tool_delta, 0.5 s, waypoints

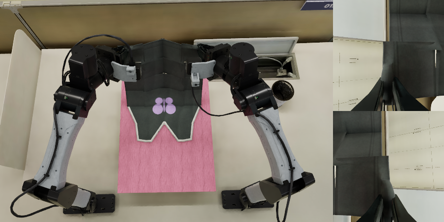R 105 711 431, -53 37 76, -1 -90 43, 11. L -128 717 430, 48 39 79, 2 89 -45, 12. Camera 1126, 0 95 31, 100 0 0

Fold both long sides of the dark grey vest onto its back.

R549611401455497472489 L559387393548499529488
